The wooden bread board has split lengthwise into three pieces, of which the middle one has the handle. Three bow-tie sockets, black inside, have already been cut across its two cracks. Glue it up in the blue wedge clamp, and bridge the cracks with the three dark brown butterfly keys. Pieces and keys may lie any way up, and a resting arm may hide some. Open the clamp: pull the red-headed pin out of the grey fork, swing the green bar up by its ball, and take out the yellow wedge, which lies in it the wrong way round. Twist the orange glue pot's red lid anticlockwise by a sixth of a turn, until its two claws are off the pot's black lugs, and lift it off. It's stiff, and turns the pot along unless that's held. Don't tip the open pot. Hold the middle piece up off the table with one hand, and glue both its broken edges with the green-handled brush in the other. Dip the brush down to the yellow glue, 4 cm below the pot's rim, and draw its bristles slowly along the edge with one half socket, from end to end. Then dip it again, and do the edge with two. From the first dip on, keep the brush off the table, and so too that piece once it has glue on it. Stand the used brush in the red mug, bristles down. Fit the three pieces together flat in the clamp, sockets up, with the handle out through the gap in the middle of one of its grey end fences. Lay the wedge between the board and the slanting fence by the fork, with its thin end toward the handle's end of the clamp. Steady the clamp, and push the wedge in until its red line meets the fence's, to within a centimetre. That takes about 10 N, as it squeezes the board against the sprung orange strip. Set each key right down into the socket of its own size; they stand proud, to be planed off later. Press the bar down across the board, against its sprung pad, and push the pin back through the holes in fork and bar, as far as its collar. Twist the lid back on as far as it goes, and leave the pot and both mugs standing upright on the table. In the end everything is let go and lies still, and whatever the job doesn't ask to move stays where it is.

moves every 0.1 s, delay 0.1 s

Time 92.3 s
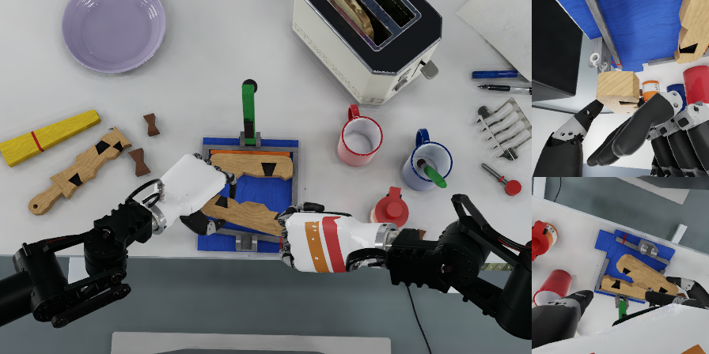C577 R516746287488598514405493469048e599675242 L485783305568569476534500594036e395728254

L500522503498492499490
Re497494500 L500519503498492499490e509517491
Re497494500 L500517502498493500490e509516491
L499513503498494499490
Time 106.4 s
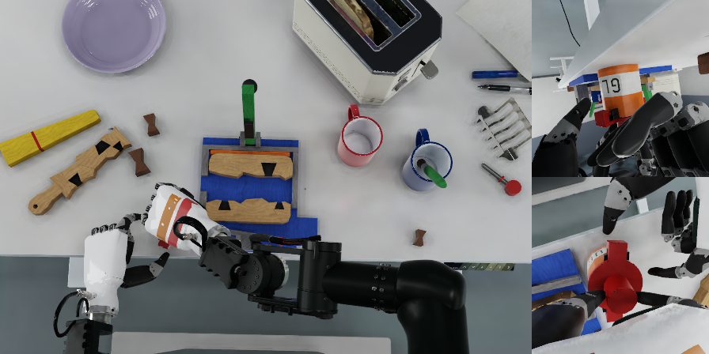C577 R461791300477597507407476528026e553726266 L452802296579537549454484587064e407752197

L509506506
L508505505
L506504505
L506503505
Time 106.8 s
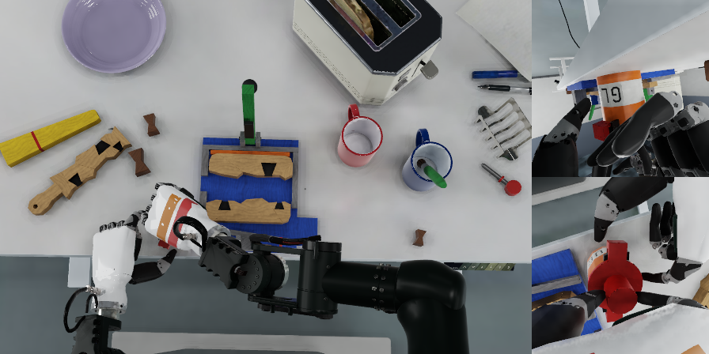C577 R461791300477597507407476528026e553726266 L455804297579537549454484587064e410753199

L506502504
L506503504
L506503504
L504501502501500500460
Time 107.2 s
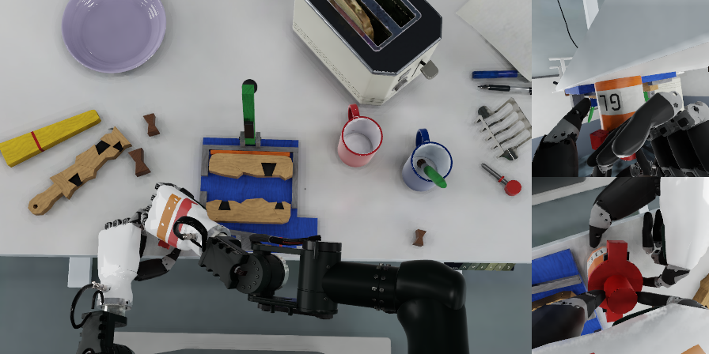C577 R461791300477597507407476528026e553726266 L457806299579537549454484587064e412754201

L502500501501500500460
L502500500500501500460e496499504
L502500500500501500460e496499504
L502500500500501501460
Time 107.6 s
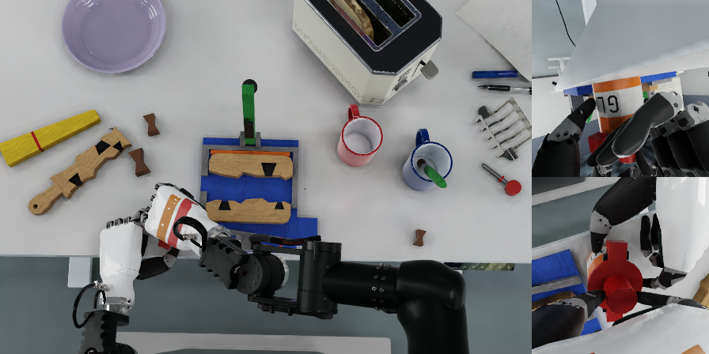C577 R461791300477597507407476528026e553726266 L457806299579537549453484587054e412755202

hold
hold
hold
hold
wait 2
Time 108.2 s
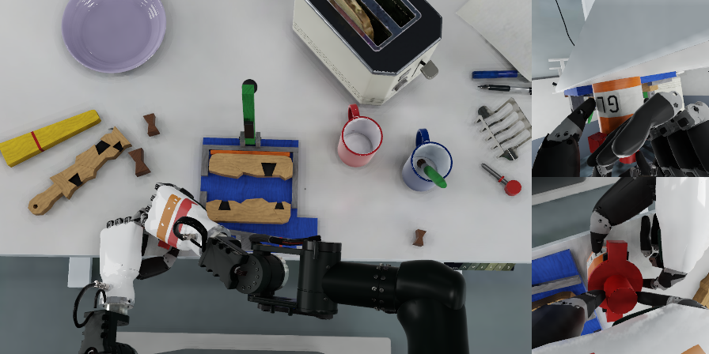C577 R461791300477597507407476528026e553726266 L457806299579537549454483587053e411754202

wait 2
R501502500499499500490 L501500500500502500490
R501502500499498500490 L501500500500504500490
R501502500500495499490 L501500500500508500490
R501502499500492499490 L501500501500511500490
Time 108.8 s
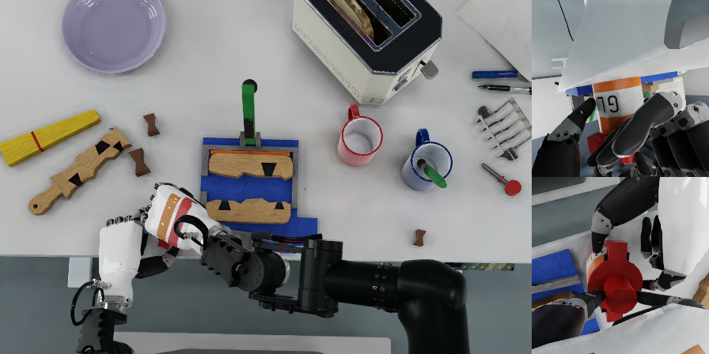C577 R460791300476597506407475526026e553725266 L457806299580537546457484589053e410754203

R502501500500491499490 L502500501500514500490
R502501500500490499490 L502500501500515500490
R501501500500490500490 L501500501500516501490
R501501500500490500490 L501500501500516501490
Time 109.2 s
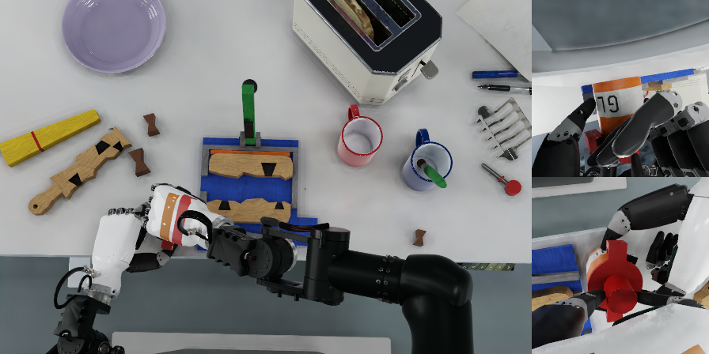C577 R461791300476597503404476513026e554723267 L457806300588537530474484595053e403752208

R501501500500490499490 L501500501501515500490e493497514
R501501500500489499490 L501500501501515500490e495498515
R501501500500490500490 L501500502500514500490
R500501500500492500490 L501500502500512501490
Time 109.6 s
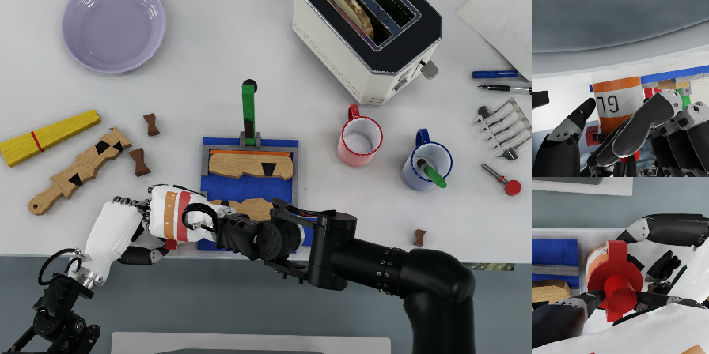C577 R461791300476597499403476498026e554720268 L457806301592537511495483598053e400750214

R500501500500494499490e494492504 L501500501500509501490
R500501500500496499490e494492503 L501500500500506500490
R500499500 L501500499500503500490
R501496500
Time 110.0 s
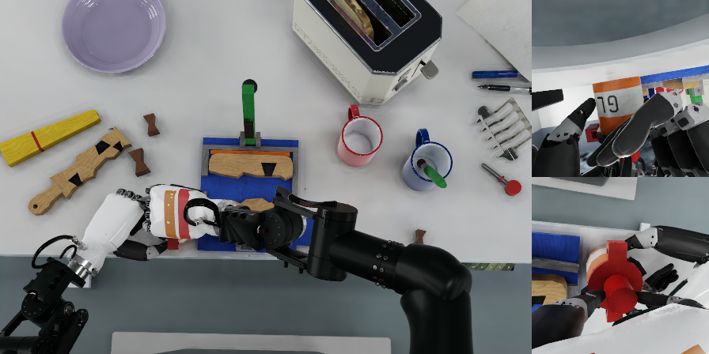C577 R461791300476597497403476491026e552718269 L457806301593537501506483598053e399749219

R500494500
R499492500
R499494501
R499496501
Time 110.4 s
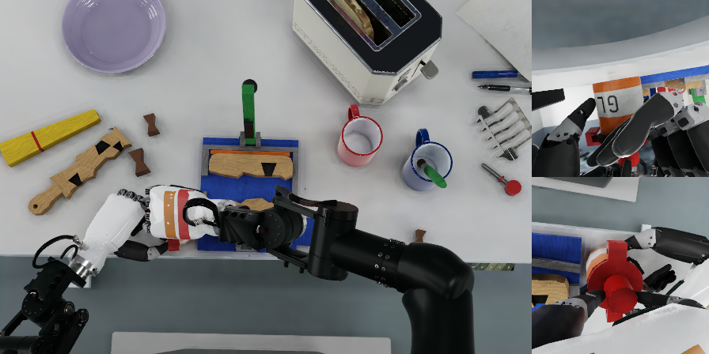C577 R461789300477597497403477490026e553717270 L458806301593537500507483598053e399749219

R499498502
R499498502
R499497501
R499497500
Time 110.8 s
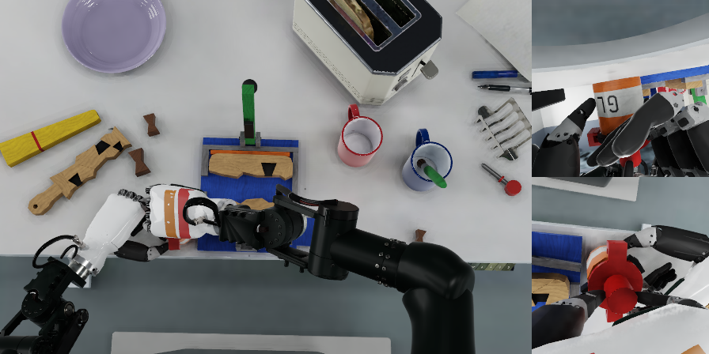C577 R461789300477597497403477490026e553717270 L458806301593537500507483598053e398749219

R499498501
hold
hold
hold
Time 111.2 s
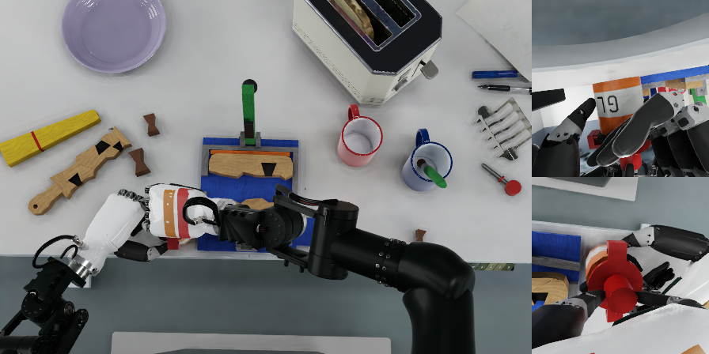C577 R461789300477597497403477490026e553716270 L458806301593537500507483598053e398749219

hold
R500496500
R501492500
R509488500500503500490 L500500501500500500521
R517486501500506500490 L500500501500500500521
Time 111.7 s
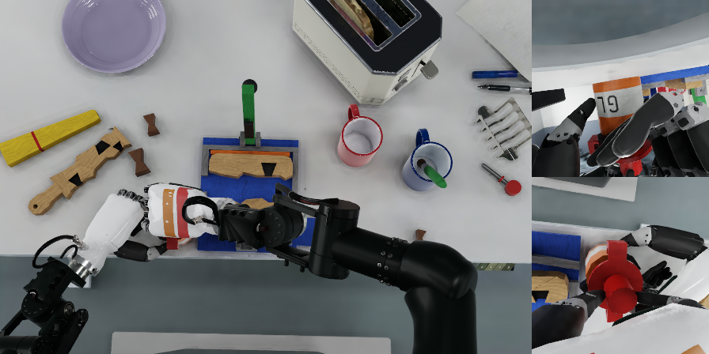C577 R461786300477597497403476491026e555715270 L458806301593537500507483598053e398749219

R527489500500509500490 L497498500500500500517
R533493499500511500490 L495496500500500500506
R531496498500509500490 L495496500
R531498496500509500490 L491494500
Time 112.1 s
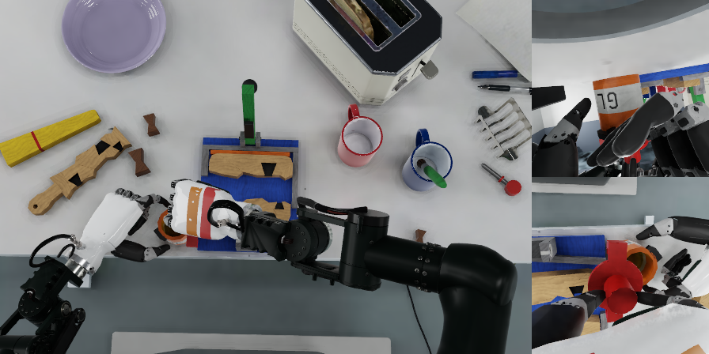C577 R472782300476597501403476504026e566712269 L457805301593537500507483598064e397748219

R534500495499510500490 L487491499
R537501494499511499490 L485490499
R525501496500507499490 L490493499
R524502495499507500490 L493495500
